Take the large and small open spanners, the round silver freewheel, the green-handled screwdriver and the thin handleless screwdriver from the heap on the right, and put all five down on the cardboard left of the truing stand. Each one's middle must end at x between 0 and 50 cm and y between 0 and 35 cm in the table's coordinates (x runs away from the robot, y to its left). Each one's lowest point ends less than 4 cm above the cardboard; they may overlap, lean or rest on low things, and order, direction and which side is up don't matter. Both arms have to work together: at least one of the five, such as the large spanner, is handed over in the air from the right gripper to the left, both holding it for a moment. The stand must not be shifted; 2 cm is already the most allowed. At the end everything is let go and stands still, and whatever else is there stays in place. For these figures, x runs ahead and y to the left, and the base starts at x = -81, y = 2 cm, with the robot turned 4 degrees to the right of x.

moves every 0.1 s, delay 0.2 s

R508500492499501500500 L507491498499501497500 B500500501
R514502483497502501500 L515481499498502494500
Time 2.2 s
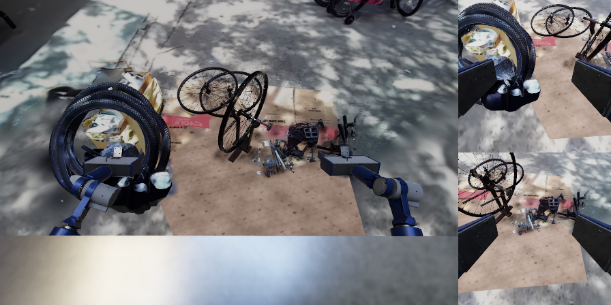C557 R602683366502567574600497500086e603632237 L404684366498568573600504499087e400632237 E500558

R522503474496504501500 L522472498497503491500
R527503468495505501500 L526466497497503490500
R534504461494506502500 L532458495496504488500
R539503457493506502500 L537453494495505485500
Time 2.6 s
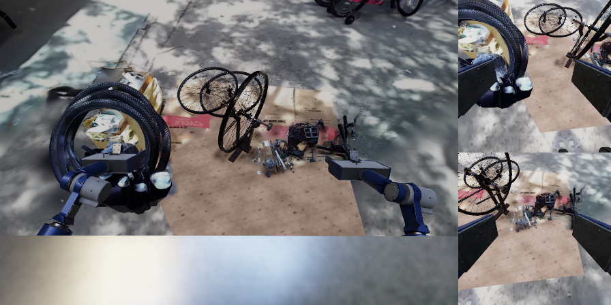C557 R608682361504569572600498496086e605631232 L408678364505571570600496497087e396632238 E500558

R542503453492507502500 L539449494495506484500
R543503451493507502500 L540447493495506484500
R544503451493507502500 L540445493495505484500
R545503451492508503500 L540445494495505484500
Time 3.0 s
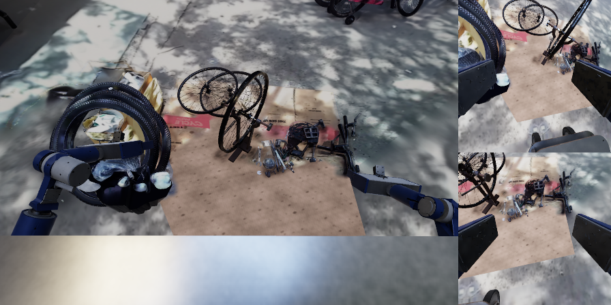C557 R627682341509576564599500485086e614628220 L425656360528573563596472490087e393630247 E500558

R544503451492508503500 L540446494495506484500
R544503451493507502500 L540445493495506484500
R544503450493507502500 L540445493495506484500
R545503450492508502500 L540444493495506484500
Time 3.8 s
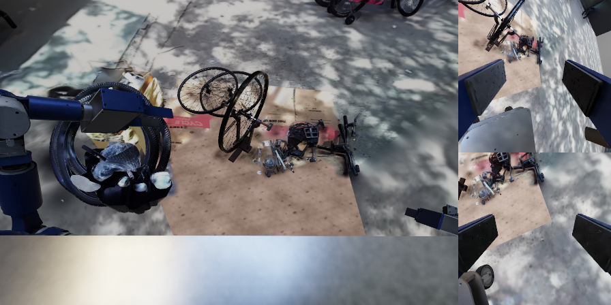C557 R665682301517587546593501463086e628615199 L458612352568559543570430485058e401622275 E500558

R531502464495505502500 L540444492495506484500
R526503468495505501500e512486491 L540444492495506484500
R520502476496504501500e510488493 L540444492494506484500
R515503480497503501500 L540444491494506483500
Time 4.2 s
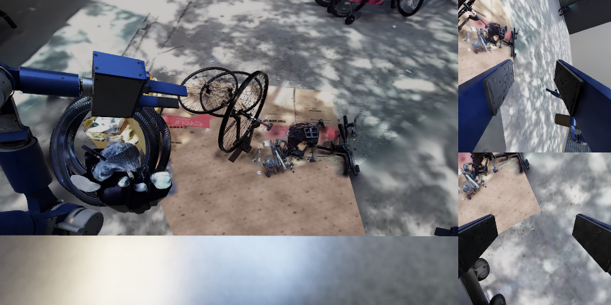C557 R681683285518591537590501455086e632610194 L475589349584544532550414487045e411615285 E500558

R507503489 L540444491495506483500
R501503495 L540445491495505484500
R498502497 L537448491495505485500
R498502497 L534452492495505486500
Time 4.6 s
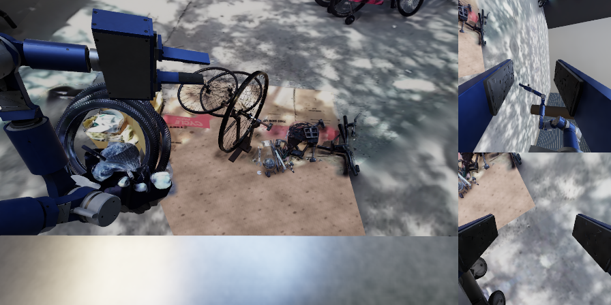C557 R686683280519592534588500452086e635607192 L491567345595524522526404493045e422609291 E500558

R499502498 L529459493496504488500
L525465494497504490500
L519473495498503492500
L514479496498502494500
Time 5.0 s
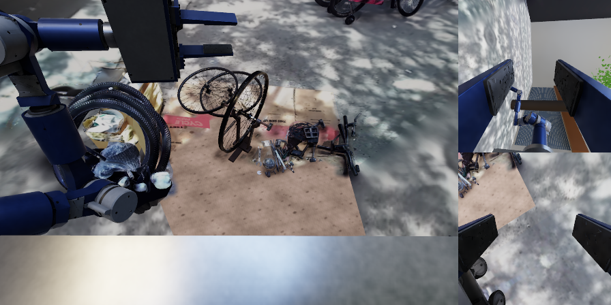C557 R686683280519592534588500452086e635607192 L504549342599507515507400498045e433603293 E500558

L508488498499501497500
L503496499
L501498500
L501498500
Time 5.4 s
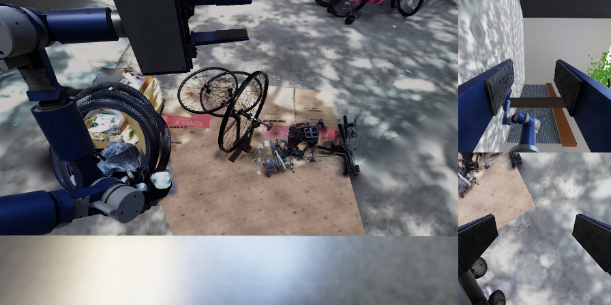C557 R686683280518592534588500452086e635607192 L508543341599501512501400500045e437601293 E500558

L502498500
L502498500
hold
hold
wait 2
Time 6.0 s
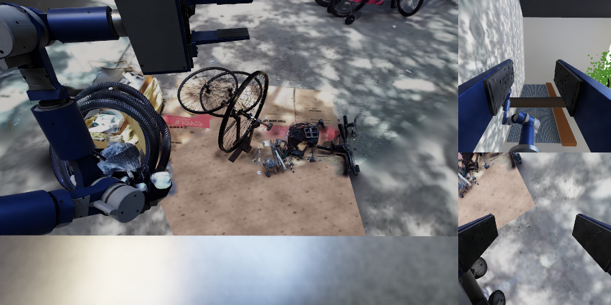C557 R686683280519592534588500452086e635607192 L508542341599500512500400500045e438601293 E500558

B505501505
B509503509
B514504513
B517505515
B519506516
B519506517
B519506517
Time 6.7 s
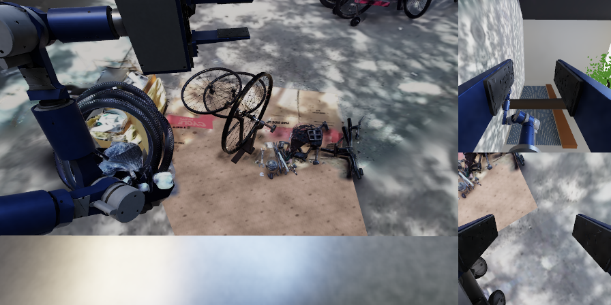C558 R685683279519592534588500452086e634607191 L508542340599500512500400500045e437601292 E500558

B519506517
B518506517
B518506516
B518505516
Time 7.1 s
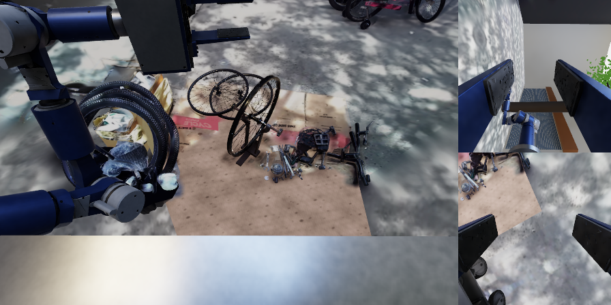C558 R686683281518592534589500454086e636607193 L508542339599500514500400500045e438601290 E500558

B518505516
B518505516
B518506517
B519506517
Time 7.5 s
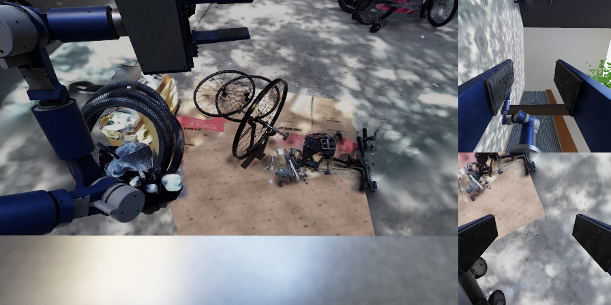C557 R685683281518592534589500453086e635607193 L507542340599500513500400500045e436601291 E500558

B519506517
B519506517
B519505516
B518505517
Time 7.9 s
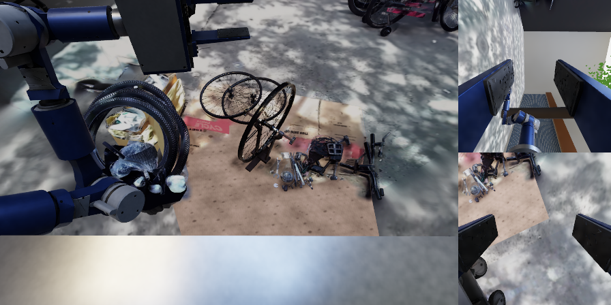C558 R686686281518592534588500453086e635611193 L508545341599500512500400500045e437604292 E500558

B518505516
B518506517
B518506517
B519506516
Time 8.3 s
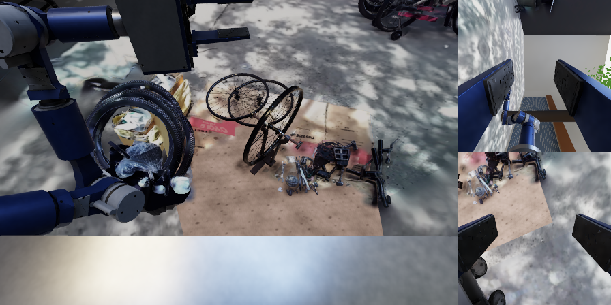C558 R686685283518592534589500455086e637609194 L507544339599500514500400500045e438603289 E500558

B519505516
B519505517
B518505517
B518506517
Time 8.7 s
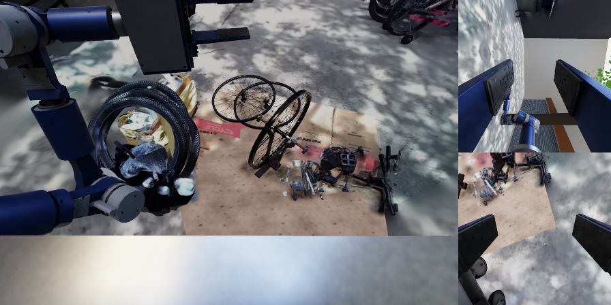C557 R684682278519592534588500452086e632607191 L506541340599500512500400500045e435600292 E500558

B518506516
B518506516
B519505516
B519505517
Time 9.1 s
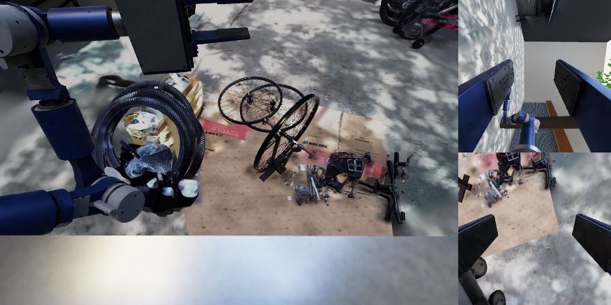C558 R683684279518592534588500452086e631609192 L505543340599500512500400500045e434602292 E500558

B519505517
B519506517
B518506517
B518506516
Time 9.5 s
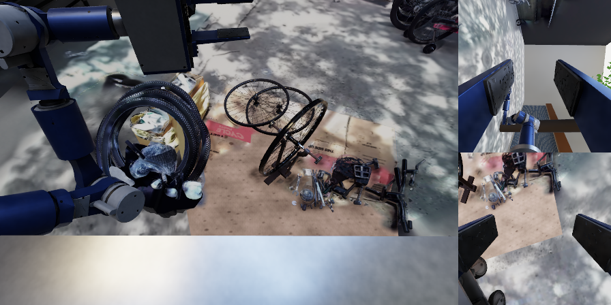C557 R686683280518592534588500453086e635607192 L508542340599500512500400500045e437601292 E500558

B518505516
B518505516
B519505517
B519505517
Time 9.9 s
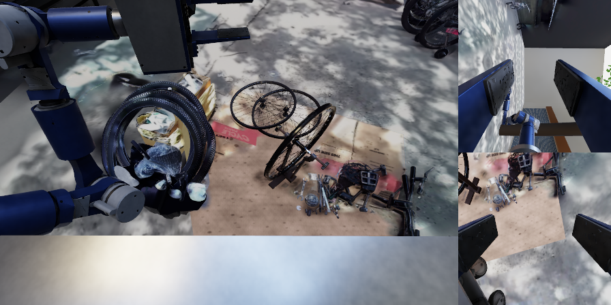C557 R684684279518592534588500452086e633608192 L507543340599500512500400500045e436602292 E500558

B519505517
B519505517
B518506516
B518506516
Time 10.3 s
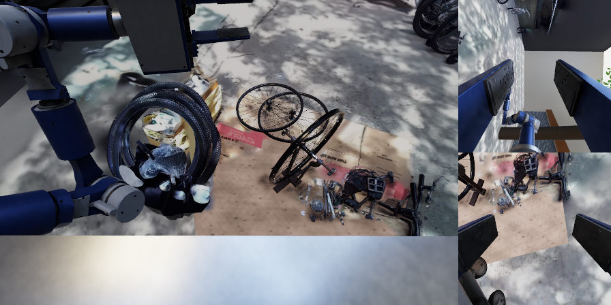C557 R684685280519592534588500452086e633610193 L507545341599500512500400500045e436604294 E500558

B518506516
B518505516
B519505517
B519505517
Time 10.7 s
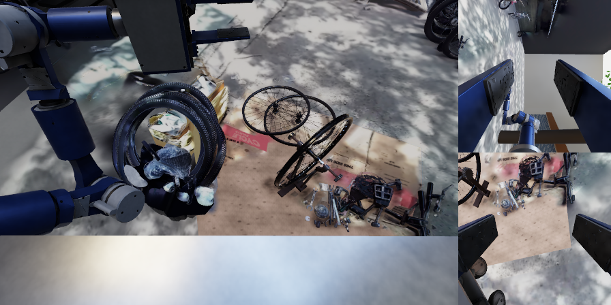C558 R687686281518592534588500453086e636610193 L509545341599500512500400500045e439604293 E500558

B519505517
B519505517
B518505516
B518505516
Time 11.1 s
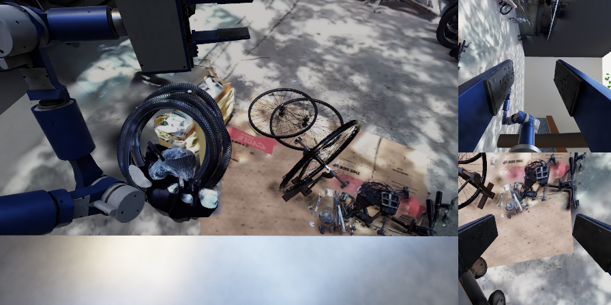C558 R685684279518592534588500452086e633609191 L507543340599500512500400500045e436602292 E500558

B518505516
B518505516
B519505517
B519505517
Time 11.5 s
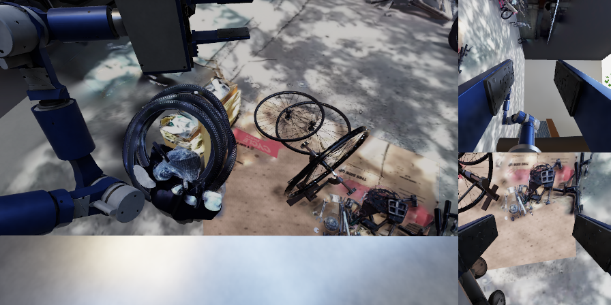C557 R684681280518592534588500453086e633606192 L505541339599500513500400500045e435600290 E500558

B519506517
B519506516
B518506516
B518505517
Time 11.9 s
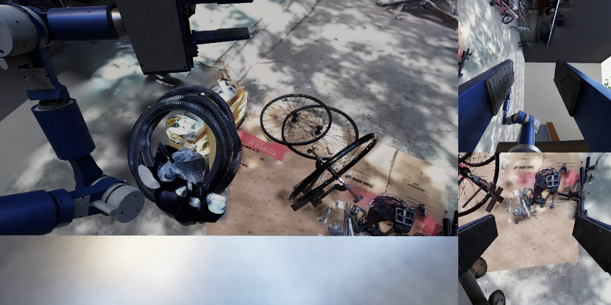C558 R687688282518592534588500452086e635612195 L509547343599500512500400500045e438606295 E500558

B518505517
B518505517
B519505516
B519505516
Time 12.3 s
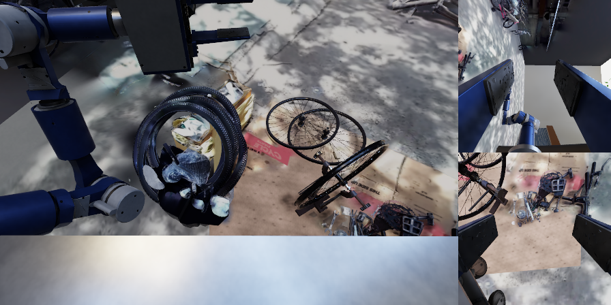C557 R685684280518592534588500452086e633608193 L507543341599500512500400500045e436602293 E500558

B519505516
B519505517
B518505517
B518505517
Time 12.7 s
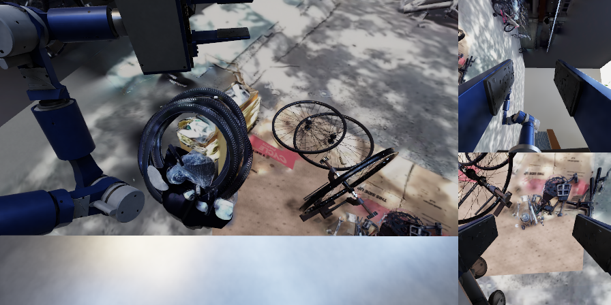C558 R687683281518592534588500453086e636607194 L509542342599500512500400500045e438601294 E500558

B513503512
B509502507
hold
hold
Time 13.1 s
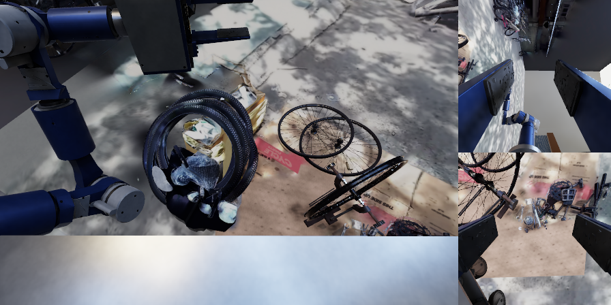C557 R683684283519592534587500451086e631608195 L506543345599500511500400500045e435602298 E500558

hold
hold
R500507500e502507501 L500507500e500507500
R500514500e502514501 L500514500e500514500
R500517500e503519500 L500518500e501518502
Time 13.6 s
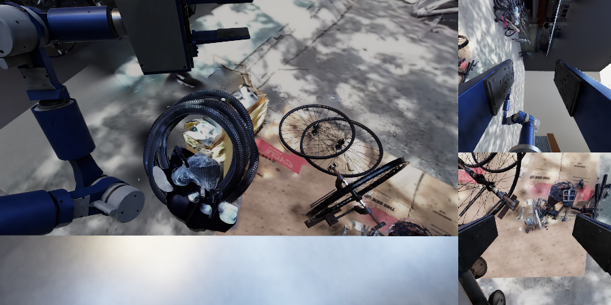C557 R683684282519592534587500451086e630609195 L506543345599500511500400500045e435603298 E500558

R500519500e503521500 L500519500e501520502
R500518500e502519501 L500518500e500519501
R500518500e501518501 L500518500e500518500
R500517500e503520500 L500518500e501519502
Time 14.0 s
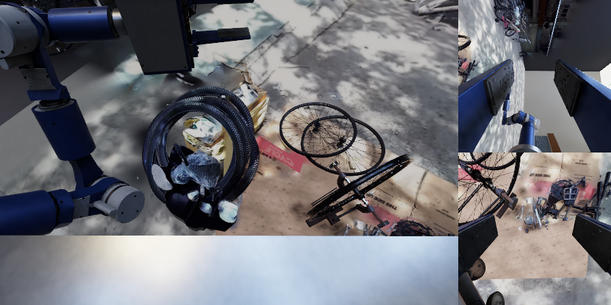C558 R681684278518592533588500452086e629609191 L504543340599500511500400500045e433602292 E500558

R500518500e503521500 L500519500e501520503
R500518500e502520501 L500518500e500519501
R500518500e501518501 L500518500e500518500
R500517500e503519500 L500518500e501518502
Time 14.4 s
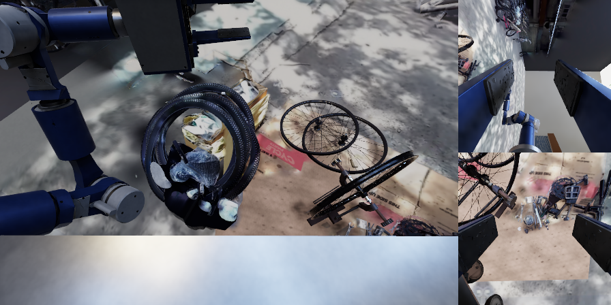C557 R684679280519592534588500452086e633603193 L508538342599500511500400500045e436597295 E500558

R500519500e503521500 L500518500e501519502
R500519500e502520501 L500518500e500518501
R500518500e501518502 L499518500e500518500
R500518500e501518502 L500518500e500518500
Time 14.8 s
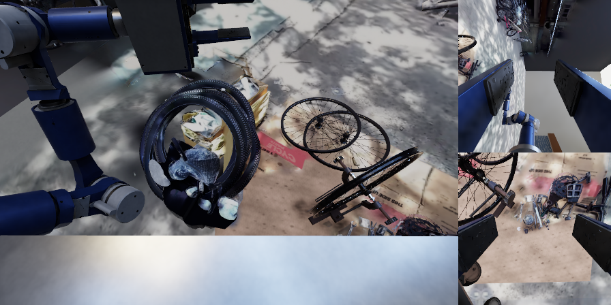C557 R685684279518592534588500452086e633608192 L508542341599500511500400500045e436601293 E500558

R500517500e503519500 L500518500e501518502
R501518500e503521500 L500519500e501520502
R500518500e502520501 L500518500e500518501
R500518500e501518501 L500518500e500518500
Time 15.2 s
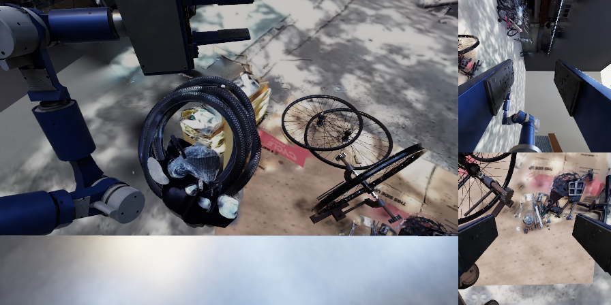C558 R686682278518592534588500452086e634606191 L509541339599500512500400500045e438600291 E500558

R500517500e503519500 L500518500e501518502
R500519500e503521500 L500518500e501519503
R500519500e501520501 L500518500e500518501
R500518500e501519501 L500518500e500518500
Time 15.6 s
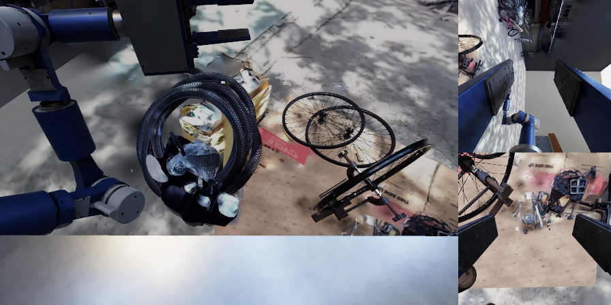C558 R689686280518592534589500454086e639610192 L511545338599500513500400500045e441604289 E500558

R499517500e503519500 L500518501e501518502
R500518500e503521500 L500518501e501519502
R500518500e502520501 L500518500e500519501
R500518500e501518501 L500518500e500518500
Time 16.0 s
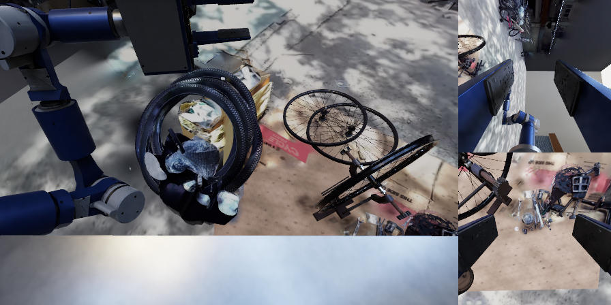C557 R686682279518592534588500452086e635605193 L510540341599500511500400500045e438599294 E500558

R500518500e501518502 L500519500e500518500
R500517501e502519501 L499518500e500518502
R500520500e503521500 L500518500e500519502
R500519500e501519501 L500518500e500518501
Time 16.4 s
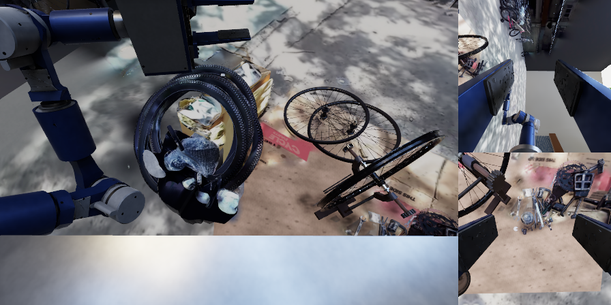C557 R686687284518592534588500453086e635611197 L509546345599500512500400500045e438605296 E500558

R500518500e501518501 L500518500e500518500
R500517500e502520500 L500518500e501519502
R500518500e503521500 L500519500e501520502
R500518500e502519500 L500518500e500519501
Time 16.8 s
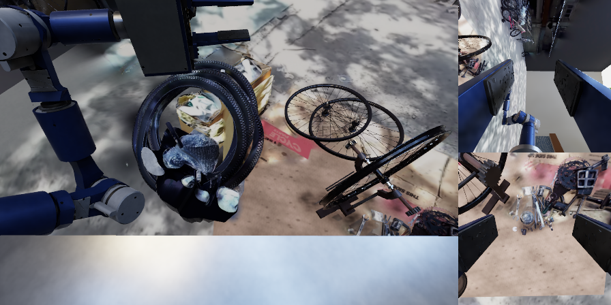C558 R686686277518592533588500452086e634610191 L509545339599500511500400500045e438603291 E500558

R500518500e501518501 L500518500e500518500
R500517500e503520500 L500518500e501518502
R500519500e503521500 L500518500e501520502
R500518500e502520501 L500518500e500518501
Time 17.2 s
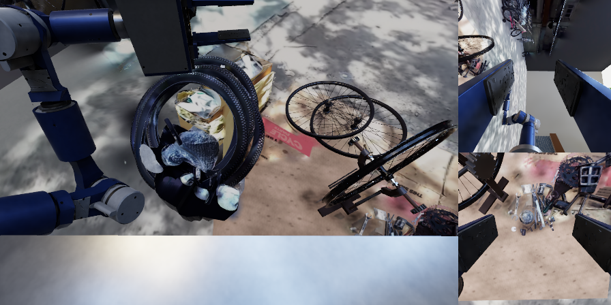C557 R685685274519592533587500451086e633609188 L509544337599500511500400500045e437603289 E500558

R500518500e501519501 L500518500e500518500
R500517500e503520500 L499518501e501518502
R500519500e503521500 L500518500e501520503
R500519500e502519501 L500518500e500519501
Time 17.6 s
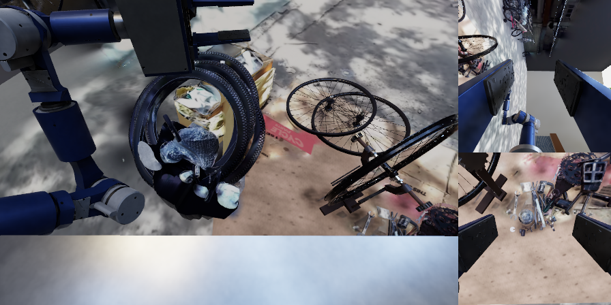C557 R683688278519592533588500452086e631611191 L506547340599500511500400500045e435605292 E500558

R500518500e501518501 L500518500e500518500
R500517501e502520500 L500518500e501518502
R500519500e502521500 L500519500e501520502
R500518500e501519500 L500518500e500519501
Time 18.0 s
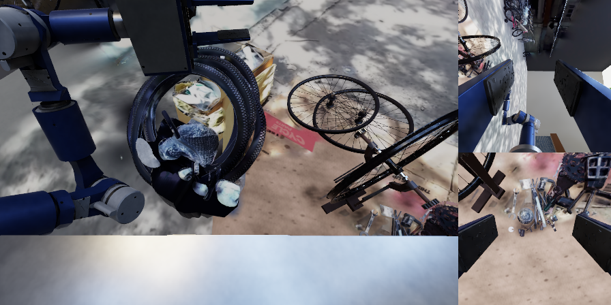C558 R687690276518592534588500453086e636613189 L510548336599500512500400500045e439607288 E500558

R499517500e503520499 L500517500e501518503
R500518500e503521499 L500519500e501520503
R500518500e502520500 L500518500e501519501
R500519500e501519501 L500518500e500518500
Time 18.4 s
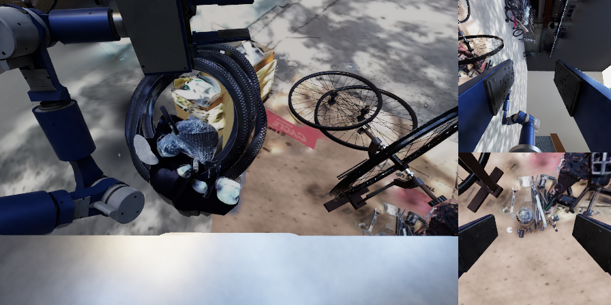C558 R684684278518592534588500452086e632608191 L507542339599500511500400500045e436602291 E500558

R500517500e502519500 L499518500e501518502
R500518500e503521500 L500519500e501520502
R500519500e501519501 L500518501e500519501
R500518500e501518501 L500518500e500518500
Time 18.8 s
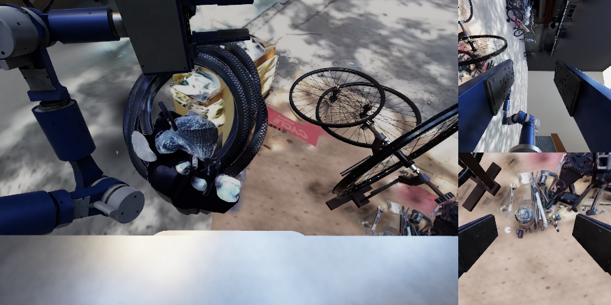C557 R689682279518592534588500452086e638606192 L512541340599500512500400500045e441600292 E500558

R500511500e502513500 L500512500e501512502
R500507500e503509500 L500507500e501508502
R500503500e503505500 L500503500e501504502
R500503500e503506500 L500503500e501504503
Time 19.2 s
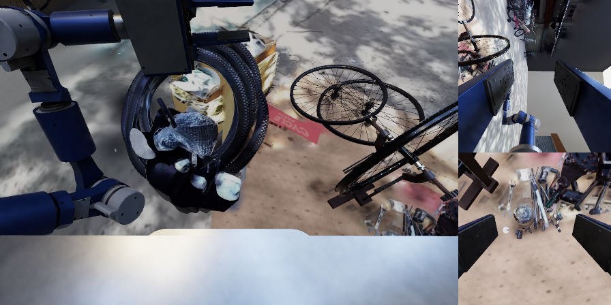C557 R686684281518592534589500454086e636608193 L507543339599500514500400500045e437602289 E500558

R500503500e503506500 L500503500e501504503
R500504500e502505500 L500503500e500504502
R500503500e501503501 L500503500e500502501
R500503500e501504501 L500503500e500503501
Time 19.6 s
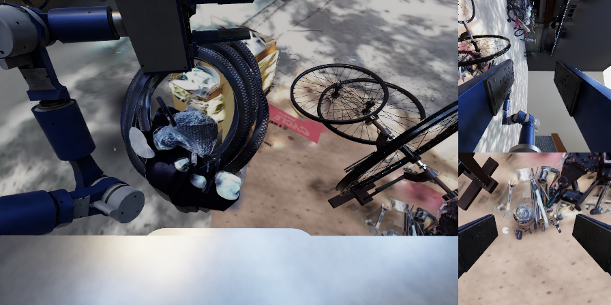C557 R686685278518592534588500452086e635609190 L509544338599500512500400500045e438603290 E500558

R500503500e502504501 L500503500e500503501
R500502500e502505500 L499503501e501503502
R500503500e502505500 L500503500e501504502
R500503500e503506500 L500503500e501504503
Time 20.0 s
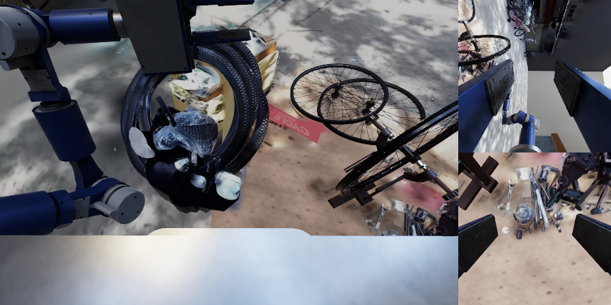C557 R686686278518592534588500453086e635609191 L509544338599500512500400500045e438603290 E500558

R500503500e503506499 L500503500e501505503
R500504500e502505500 L500503500e501504501
R500503500e501503501 L500503500e500503500
Re501503501 L500502500e500502501
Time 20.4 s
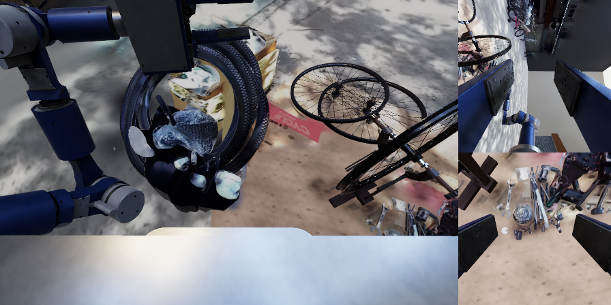C558 R688687275518592534588500452086e636611188 L510545337599500512500400500045e439605289 E500558

Re502502500 Le500501501
Re502502500 Le501501501
Re502502500 Le501501501
Re502502500 Le500501501
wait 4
R500508500e501507500 L500508500e500507500
R500515500e501514501 L500515500e500514500
R500516500e503519499 L500517500e501518502
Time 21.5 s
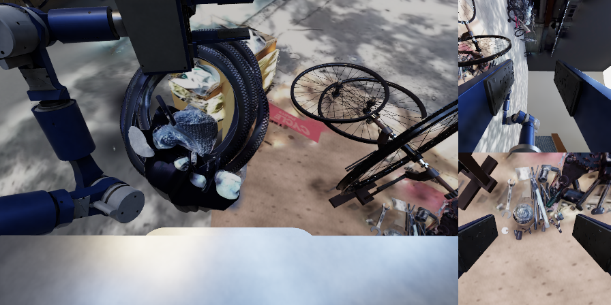C558 R688687276518592534588500452086e636611189 L510545337599500512500400500045e439605289 E500558

R500518500e503521499 L500518500e501520503
R500518500e502519500 L500518500e500519501
R500518500e501518501 L500518500e500518500
R500517500e502520500 L500517500e501518502
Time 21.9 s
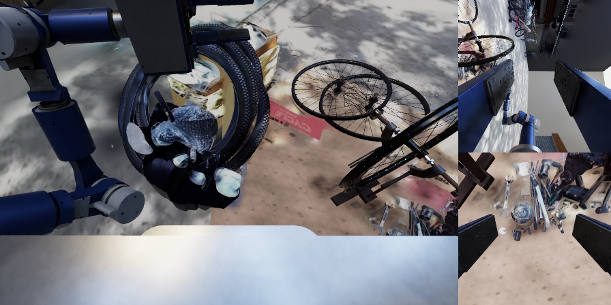C558 R682689281518592534588500453086e630612194 L504547341599500512500400500045e433607293 E500558

R500519500e502521500 L500519500e501520502
R500518500e501519501 L500518500e500519501
R499517500e503520500 L500517500e501518503
R500519500e503521500 L500518500e501520503
